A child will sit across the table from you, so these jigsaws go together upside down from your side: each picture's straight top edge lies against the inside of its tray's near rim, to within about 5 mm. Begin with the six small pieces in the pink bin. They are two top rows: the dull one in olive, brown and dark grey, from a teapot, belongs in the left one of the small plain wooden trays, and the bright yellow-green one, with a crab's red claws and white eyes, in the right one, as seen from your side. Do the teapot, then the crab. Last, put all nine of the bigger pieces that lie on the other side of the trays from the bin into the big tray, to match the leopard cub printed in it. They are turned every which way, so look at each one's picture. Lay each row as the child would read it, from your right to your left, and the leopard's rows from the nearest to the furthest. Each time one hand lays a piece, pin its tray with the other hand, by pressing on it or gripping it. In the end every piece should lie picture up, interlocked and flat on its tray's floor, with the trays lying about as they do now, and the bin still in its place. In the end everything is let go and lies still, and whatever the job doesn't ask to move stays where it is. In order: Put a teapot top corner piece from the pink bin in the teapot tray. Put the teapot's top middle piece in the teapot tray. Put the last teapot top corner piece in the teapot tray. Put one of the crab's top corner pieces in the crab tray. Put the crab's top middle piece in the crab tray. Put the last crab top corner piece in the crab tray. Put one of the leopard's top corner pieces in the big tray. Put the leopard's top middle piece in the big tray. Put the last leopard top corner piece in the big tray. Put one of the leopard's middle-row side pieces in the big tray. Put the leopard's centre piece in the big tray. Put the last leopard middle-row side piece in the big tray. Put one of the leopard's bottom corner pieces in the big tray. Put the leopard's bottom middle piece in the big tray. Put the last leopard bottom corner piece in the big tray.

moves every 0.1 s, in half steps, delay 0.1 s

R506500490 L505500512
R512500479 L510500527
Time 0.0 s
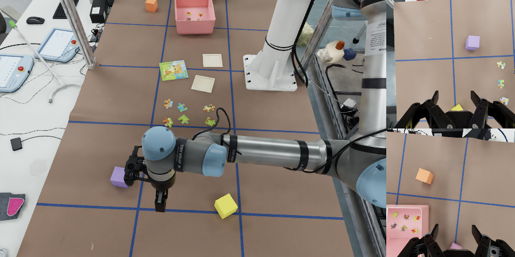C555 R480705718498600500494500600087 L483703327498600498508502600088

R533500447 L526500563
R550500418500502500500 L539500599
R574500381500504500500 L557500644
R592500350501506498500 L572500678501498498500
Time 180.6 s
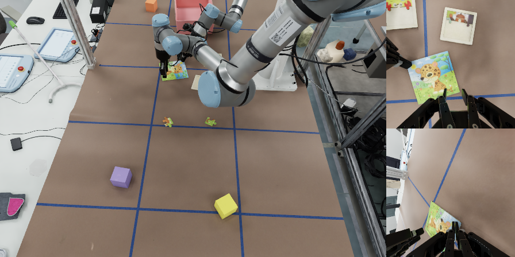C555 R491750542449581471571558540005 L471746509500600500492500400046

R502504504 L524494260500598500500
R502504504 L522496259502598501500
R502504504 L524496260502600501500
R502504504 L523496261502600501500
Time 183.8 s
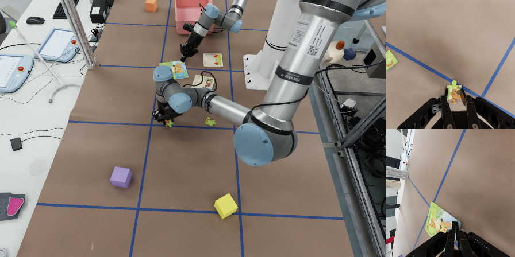C555 R491750542449581471571558540005 L477754436500600500411500453038

R502504504
R502504504
R502504504
R502504504
R502504504
R502504504
R502504504
R502504504
R502506504
R502504504
R502504504 L499486502
R502504504 L500474504500502500500
R502504504 L498456531500526500500
R502506504 L494442554500548500500
R502506504 L492448586500586500462
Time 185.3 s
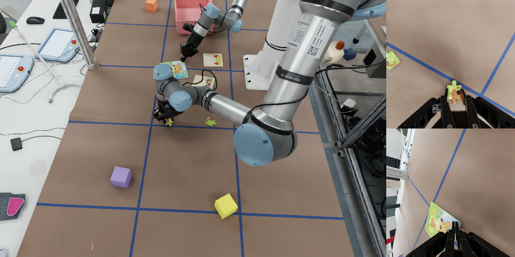C555 R491750542449581471571558540005 L478751437500600500410500456038

R502504504 L490456610500618500462
R502504504 L488470627500644500462
R502504504 L490482637500658500490
R502504504 L489490642500666500490
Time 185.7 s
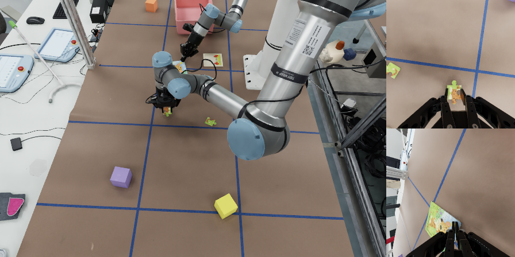C555 R491750542449581471571558540005 L476746449500600499400500498038

R502504504 L489496642500670500490
R502504504 L490500645500672500490
R502504504 L490500645501672498490
R502504504 L489500646500674500490
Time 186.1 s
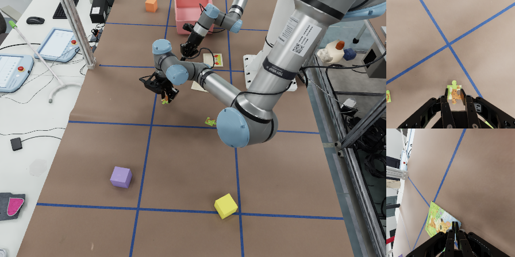C555 R491750542449581471571558540005 L475745466500600500423500563038

R502504504 L489500646500674500490
R502506504 L489500646500674500490
R502504504 L490502645500672500490
R502504504 L492502646500672500490
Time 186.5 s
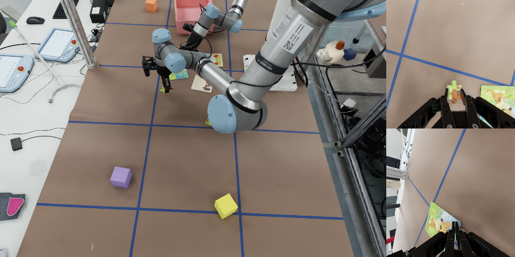C555 R491750542449581471571558540005 L473745483500600500484500599038

R502504504 L492502646500672500490
R502504504 L492502646500672500490
R502504504 L489502646500674500490
R502506504 L490508640500660500490
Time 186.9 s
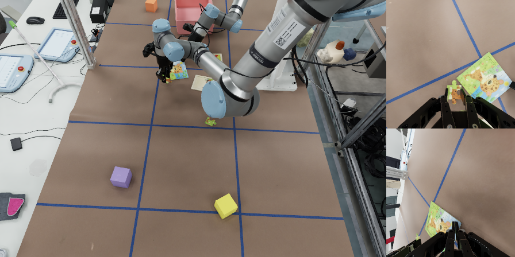C555 R491750542449581471571558540005 L472745501500600500553500585038

R502506504 L491512636500648500490
R502504504 L493524616500614500490
R502504504 L494534598500584500490
R502504504 L496536570500554500490
